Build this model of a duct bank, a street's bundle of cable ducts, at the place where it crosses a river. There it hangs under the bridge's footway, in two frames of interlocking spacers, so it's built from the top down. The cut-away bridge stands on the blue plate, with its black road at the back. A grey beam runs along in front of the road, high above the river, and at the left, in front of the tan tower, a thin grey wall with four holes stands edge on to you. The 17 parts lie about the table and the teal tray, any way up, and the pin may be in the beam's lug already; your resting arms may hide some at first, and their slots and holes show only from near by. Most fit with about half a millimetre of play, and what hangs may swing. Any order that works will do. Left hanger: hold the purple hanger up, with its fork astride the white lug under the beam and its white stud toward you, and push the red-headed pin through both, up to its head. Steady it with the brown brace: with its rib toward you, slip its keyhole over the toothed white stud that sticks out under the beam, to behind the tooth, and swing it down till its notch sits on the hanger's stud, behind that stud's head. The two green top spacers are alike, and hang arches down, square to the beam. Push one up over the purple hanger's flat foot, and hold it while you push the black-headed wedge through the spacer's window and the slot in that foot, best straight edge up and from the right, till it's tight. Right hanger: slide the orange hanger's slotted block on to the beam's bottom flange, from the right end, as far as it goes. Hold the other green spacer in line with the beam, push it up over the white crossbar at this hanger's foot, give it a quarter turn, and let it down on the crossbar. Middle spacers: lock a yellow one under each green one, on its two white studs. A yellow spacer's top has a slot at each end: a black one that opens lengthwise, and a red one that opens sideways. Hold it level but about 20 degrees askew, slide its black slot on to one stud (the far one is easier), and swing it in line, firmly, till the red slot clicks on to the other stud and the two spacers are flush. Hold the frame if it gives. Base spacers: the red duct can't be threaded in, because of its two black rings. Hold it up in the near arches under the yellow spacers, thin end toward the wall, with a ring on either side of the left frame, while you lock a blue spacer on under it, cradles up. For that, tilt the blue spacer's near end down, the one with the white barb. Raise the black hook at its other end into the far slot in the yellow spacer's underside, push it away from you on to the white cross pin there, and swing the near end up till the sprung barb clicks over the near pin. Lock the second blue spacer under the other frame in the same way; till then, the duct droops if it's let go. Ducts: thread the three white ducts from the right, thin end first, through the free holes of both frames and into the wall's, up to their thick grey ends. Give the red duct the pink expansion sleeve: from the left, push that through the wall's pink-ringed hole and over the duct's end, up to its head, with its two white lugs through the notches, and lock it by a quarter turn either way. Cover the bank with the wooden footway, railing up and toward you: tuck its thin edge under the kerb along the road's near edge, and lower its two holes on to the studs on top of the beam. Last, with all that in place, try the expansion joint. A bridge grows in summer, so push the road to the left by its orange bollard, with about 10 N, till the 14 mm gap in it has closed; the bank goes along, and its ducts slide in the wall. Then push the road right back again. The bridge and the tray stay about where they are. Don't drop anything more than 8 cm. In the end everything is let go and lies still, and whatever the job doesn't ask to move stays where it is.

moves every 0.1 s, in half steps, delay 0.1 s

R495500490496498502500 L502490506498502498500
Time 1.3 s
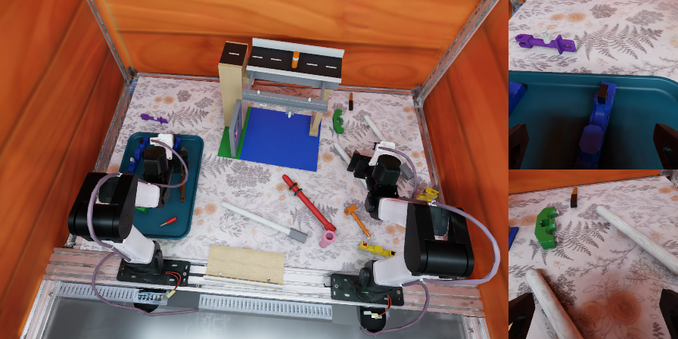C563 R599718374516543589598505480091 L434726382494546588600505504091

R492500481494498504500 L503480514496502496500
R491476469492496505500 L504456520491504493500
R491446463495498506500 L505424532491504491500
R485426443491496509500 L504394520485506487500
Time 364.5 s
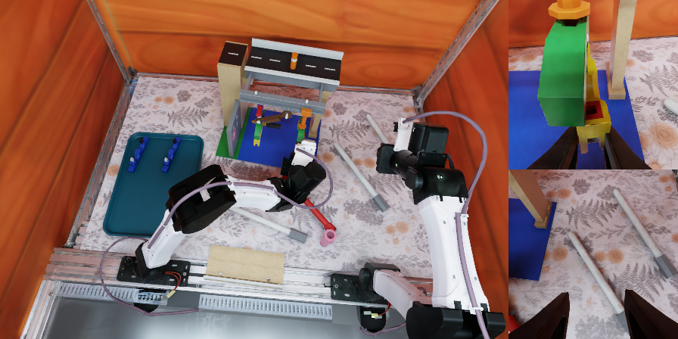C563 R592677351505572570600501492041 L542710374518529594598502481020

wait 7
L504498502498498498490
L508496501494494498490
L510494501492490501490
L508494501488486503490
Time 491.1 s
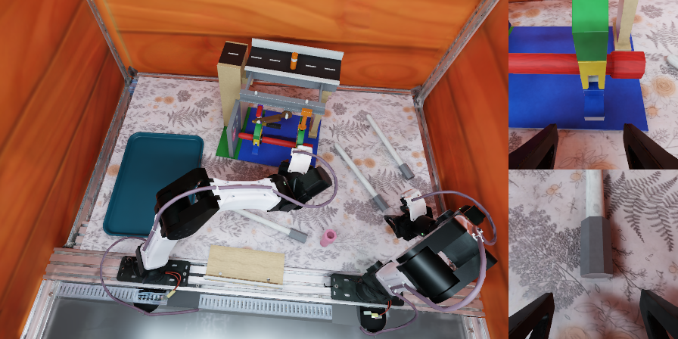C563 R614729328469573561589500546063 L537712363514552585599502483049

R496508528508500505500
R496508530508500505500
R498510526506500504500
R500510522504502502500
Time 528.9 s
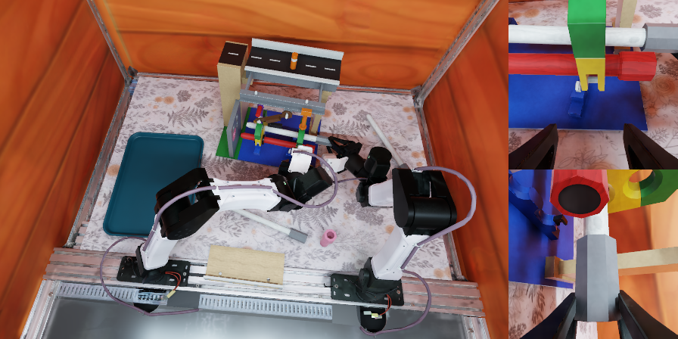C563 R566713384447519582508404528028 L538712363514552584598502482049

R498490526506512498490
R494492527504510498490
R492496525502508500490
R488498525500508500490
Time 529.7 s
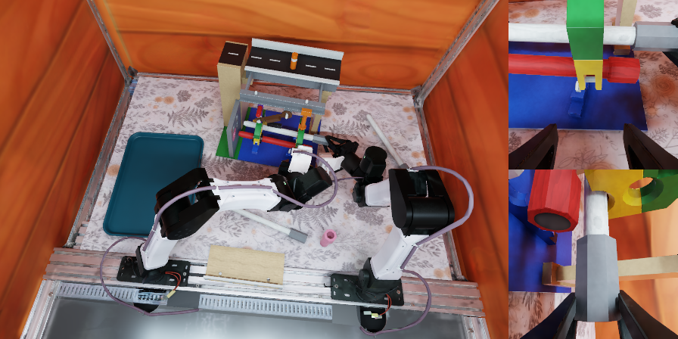C563 R563713385448519583508404527028 L538712363514552584598502482049

R484498521502506500490
R486498521502506500490
R490496521
R490498521
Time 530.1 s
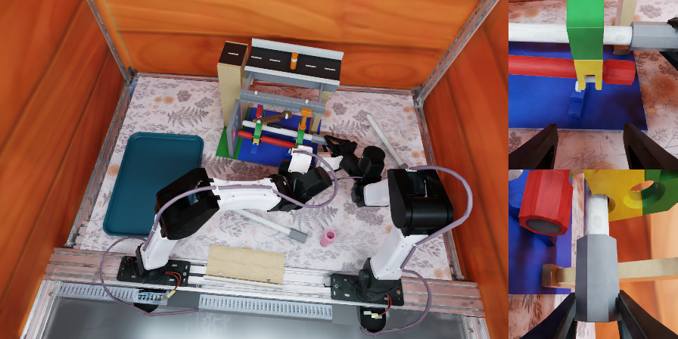C563 R562713385449519584508404527028 L538712363514552584598502482049

R489498519
R488498519
R488498519
R491498517
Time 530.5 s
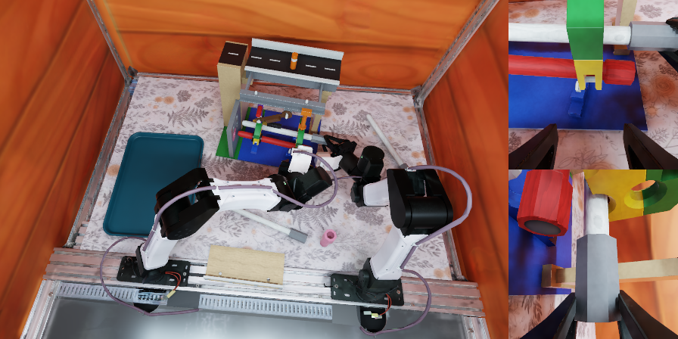C563 R562713386449520584508404527028 L538712363514552584598502482049

R497498512
R500500500500500500490
R500500500
hold
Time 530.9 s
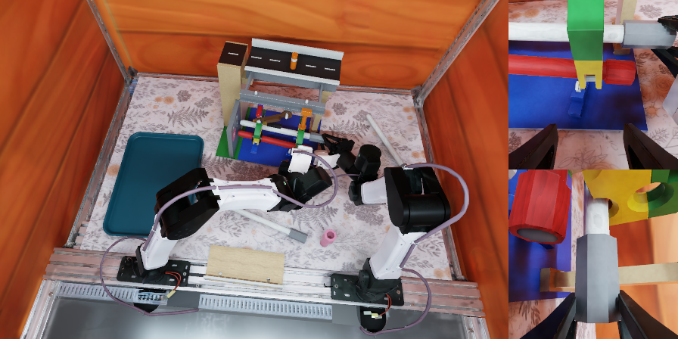C563 R561714387450520584508404527028 L538712363514552584598502482049

hold
R505498490
R509496481502494500490
R518496480502494500490
R522496476502492500490
R530496475502492500490
R532494473502492500490
R532494473502492500490
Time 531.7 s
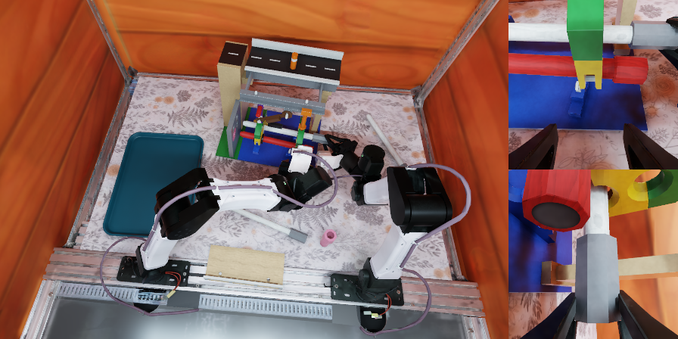C563 R564714387449520584508404528028 L538712363514552584598502482049

R532492473502492500490
R534492473504494500490
R536490471504494500490
R536490471504494500490
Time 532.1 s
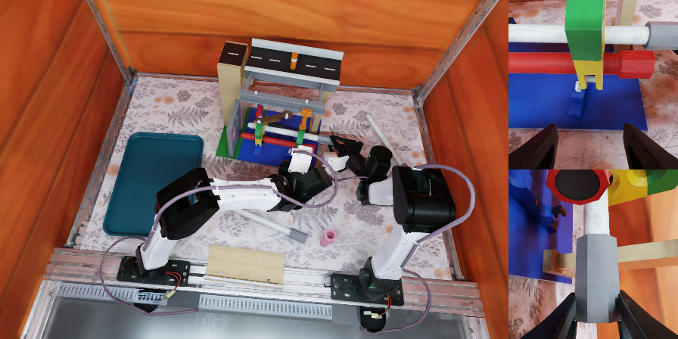C563 R567714386448520583508404528028 L538712363514552584598502482049

R536488473504494500490
R534488473504494498490
R534486473504494498490
R534478477508492497490
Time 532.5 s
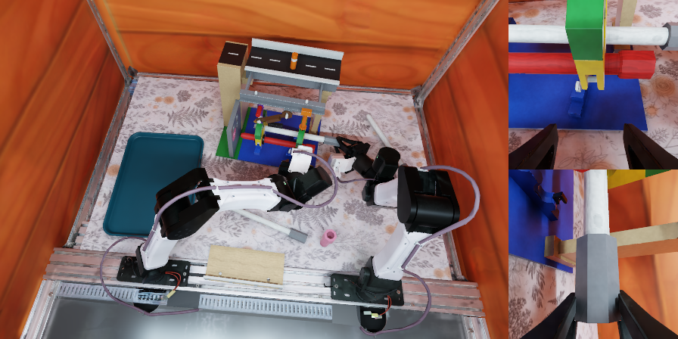C563 R573715385448520583508404528028 L538712363514552584598502482049

R537470483510492497490
R535470483510492499490
R533470483512492499490
R533476483510492499490
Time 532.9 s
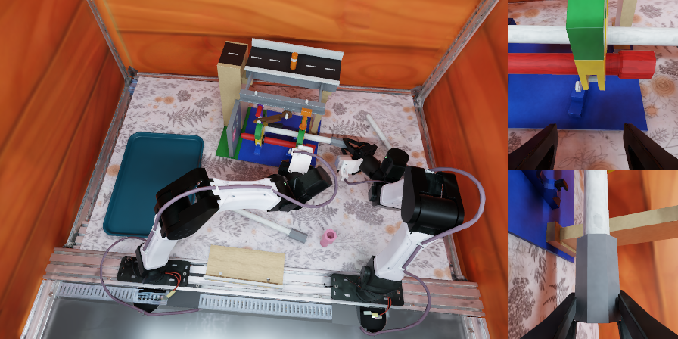C563 R579715384448520583508404528028 L538712363514552584598502482049

R531482483508492499490
R519474482510486501490
R509464483512482505490
R507456483516480505490
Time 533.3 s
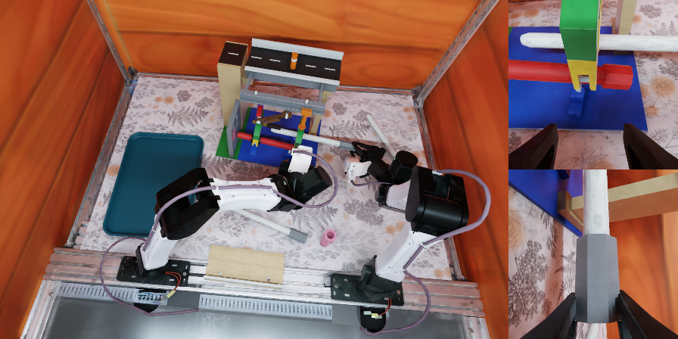C563 R587719383454525585507405531028 L538712363514552584598502482049

R505450484519478507490
R503446484519476507490
R503444484521474506490
R503442486521474506490
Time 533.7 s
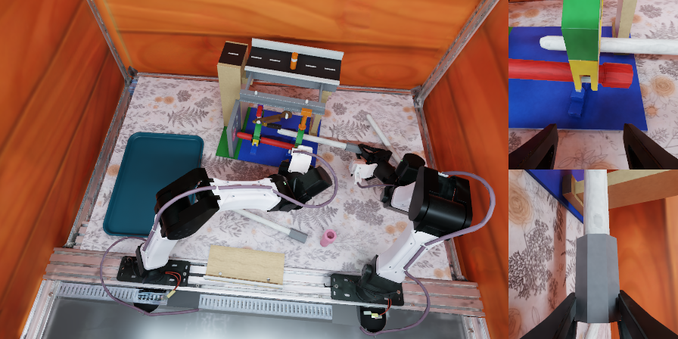C563 R592720381456526586507406532028 L538712363514552584598502482049

R503442488521474506490
R501444486521474506490
R501444486521472506490
R503446484521472506490
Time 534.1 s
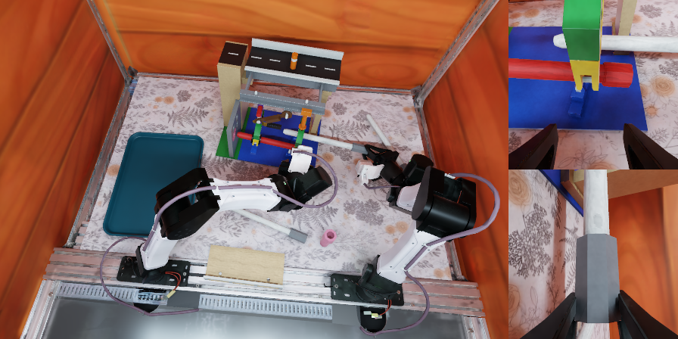C563 R597719381455525586507405532028 L538712363514552584598502482049

R503444484521474506490
R503444484519474507490
R501446482519474507490
R503446484519474507490
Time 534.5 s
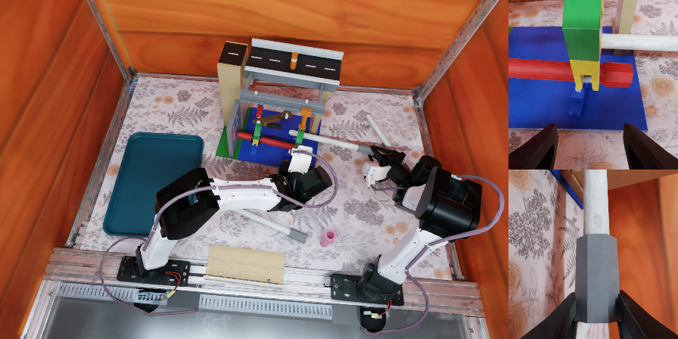C563 R601719380455524586507405531028 L538712363514552584598502482049

R503448482519474507490
R503448482519474507490
R503448482518472505490
R503448482518472505490
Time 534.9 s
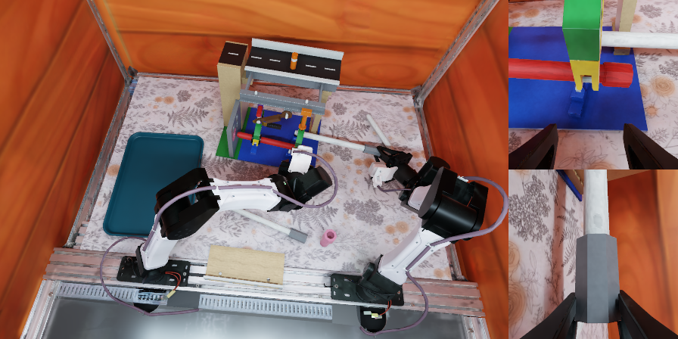C563 R606719379454524586508405530028 L538712363514552584598502482049

R505448482519474507490
R502450480519474507490
R502450480519474507490
R505450482519474507490
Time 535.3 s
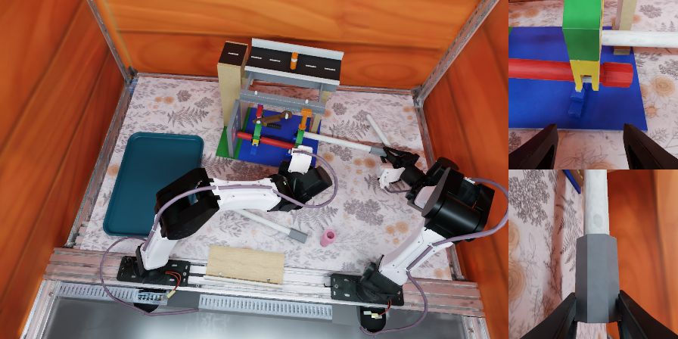C563 R612718378454523586507405530028 L538712363514552584598502482049

R505450482517474507490
R497450482517476507490
R493452483517476507490
R491452483517476507490
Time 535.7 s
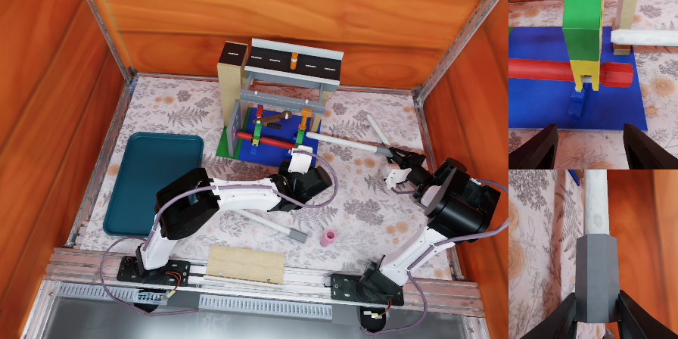C563 R616718377454523586507405529028 L538712363514552584598502482049

R493452485517476507490
R493450485517476507490
R493450485517478507490
R493452485517478509490
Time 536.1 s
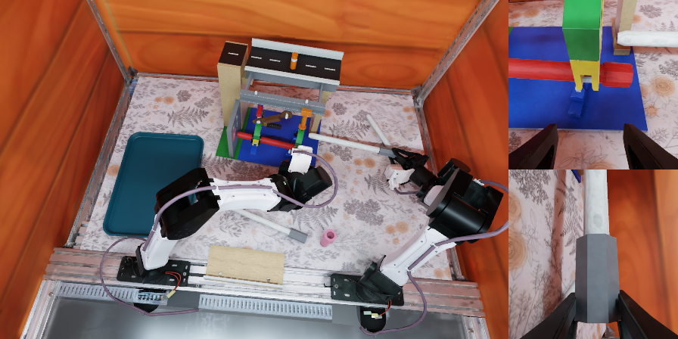C563 R618718377454523585507405530028 L538712363514552584598502482049

R491452485517478509490
R487450487517478507490
R483448487519476507490
R479446488519476507490
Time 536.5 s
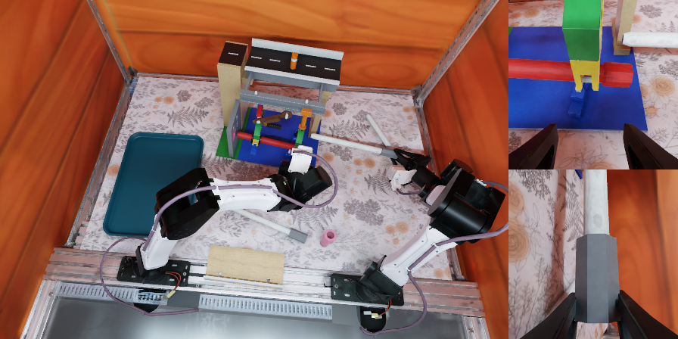C563 R620719377454524585507405531028 L538712363514552584598502482049

R479446488519478507490
R481448488519478507490
R481450489519478507490
R479452492517480507490
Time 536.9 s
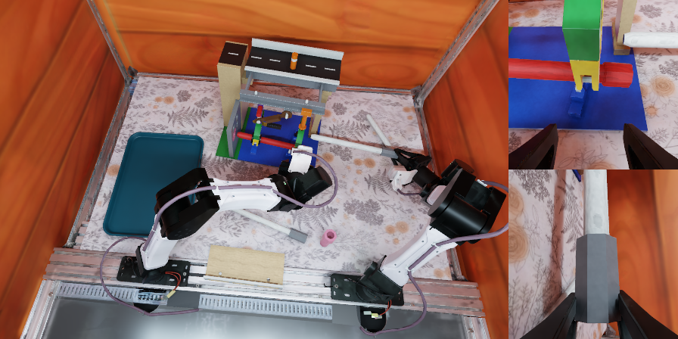C563 R620718376453523585507405530028 L538712363514552584598502482049

R479460492514482505490
R479470492510486505490
R483478491506488504490
R489484493504492502490
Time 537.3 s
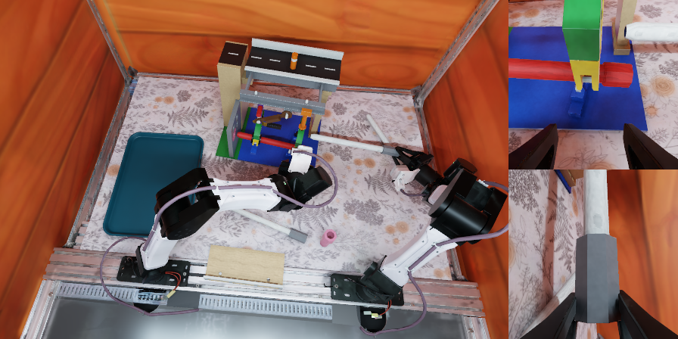C563 R618714376447517583508403525028 L538712363514552584598502482049

R494490496
R498492498
hold
hold
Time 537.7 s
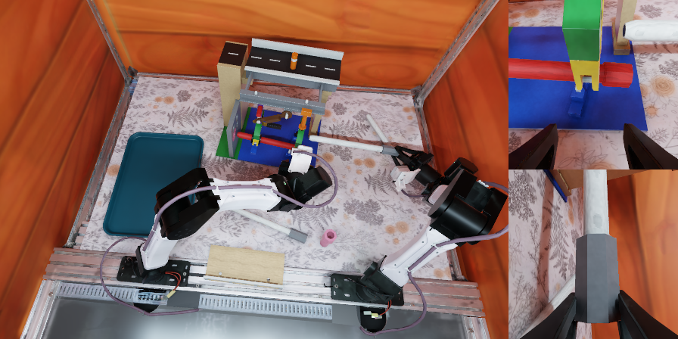C563 R617712375444515582508403523028 L538712363514552584598502482049

R502504500
R502506500
R502506500
R502504500
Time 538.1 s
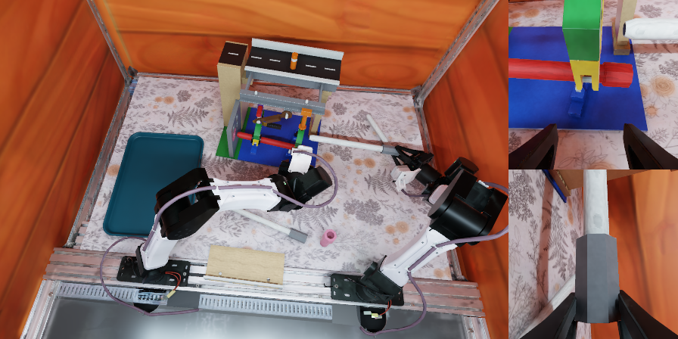C563 R617712375444515582508403523028 L538712363514552584598502482049

hold
hold
hold
hold
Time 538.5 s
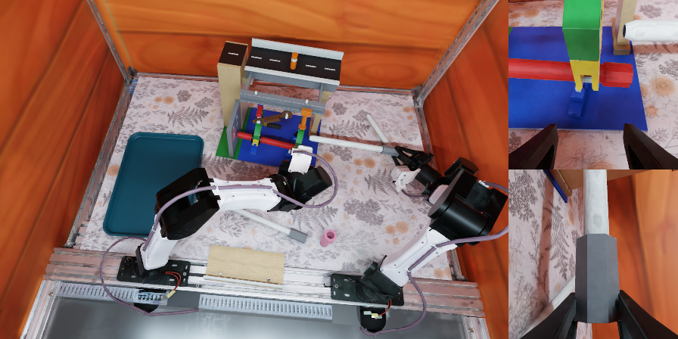C563 R617712375444515582508403524028 L538712363514552584598502482049

R496502498498506496490
R492504497496510494490
R487506493493514493490
R483514491492510497490
R481520493492508499490
R476520498494506500490
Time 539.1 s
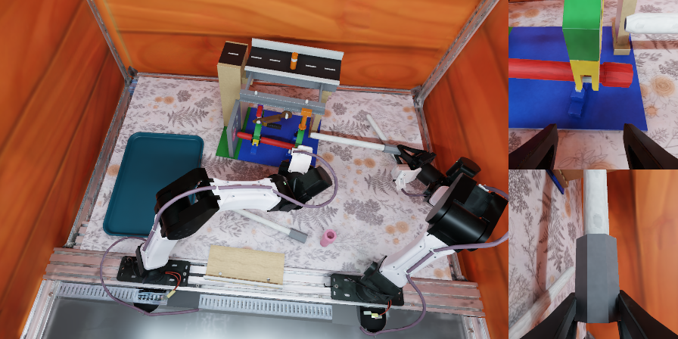C563 R618709375449517584505403523028 L538712363514552584598502482049

R470518498496504500490
R472512500
R474506502
R474506502
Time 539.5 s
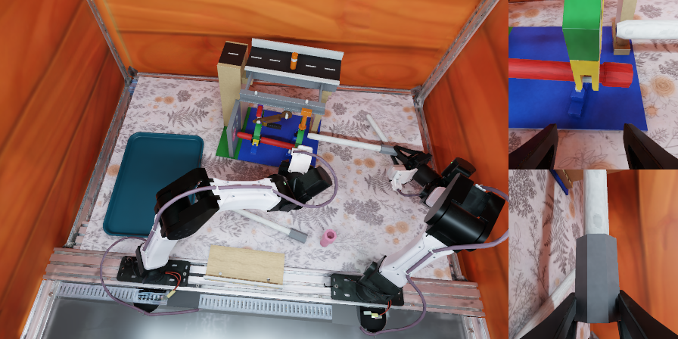C563 R616711375450519585504403524028 L538712363514552584598502482049

R470506500
R470506502
R472506502
R472506502
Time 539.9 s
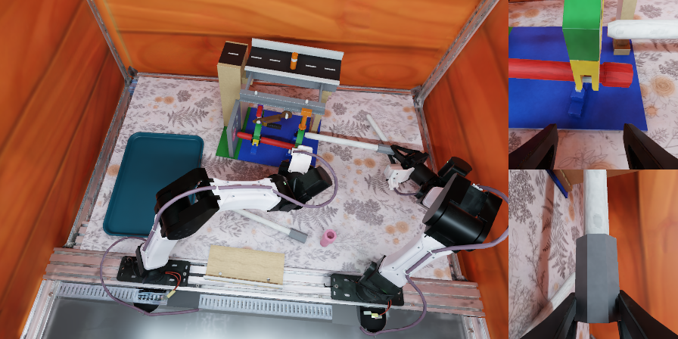C563 R613711375450519585504403524028 L538712363514552584598502482049

R470506500
R472506500
R472506500
R472506502
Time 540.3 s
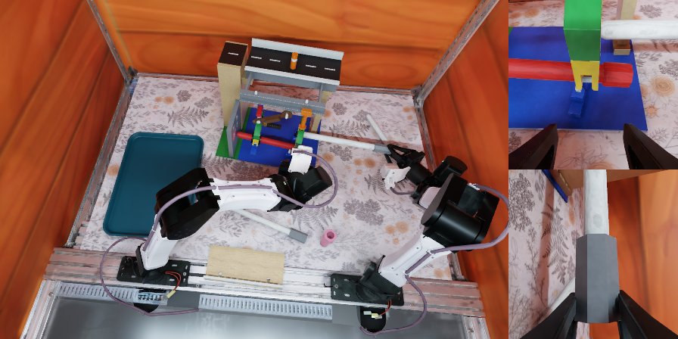C563 R611711376450519585504403524028 L538712363514552584598502482049

R470506500
R472504500
R472504500
R472502500
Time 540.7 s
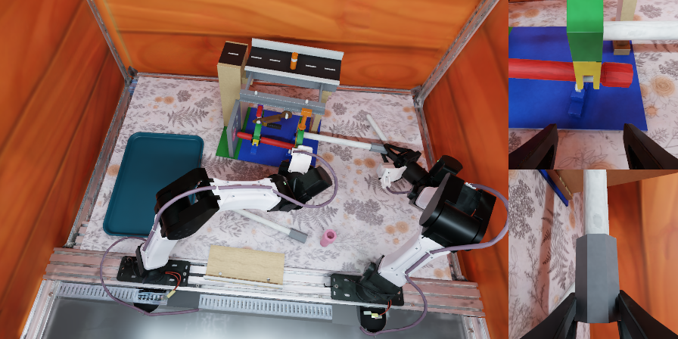C563 R608711376450519585504403525028 L538712363514552584598502482049

R470504500
R472502500
R472502500
R472502500
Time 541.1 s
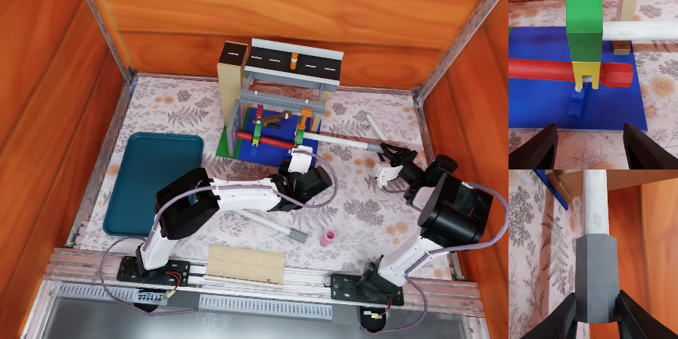C563 R605711377451520585504403525028 L538712363514552584598502482049

R470502500502504502490
R472502500
R472502500
R474498502
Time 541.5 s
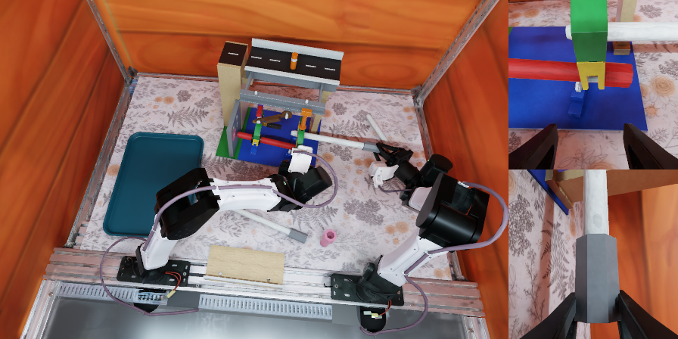C563 R602711377451520585504403525028 L538712363514552584598502482049

R474498502
R476500500
R474500500
R474500500
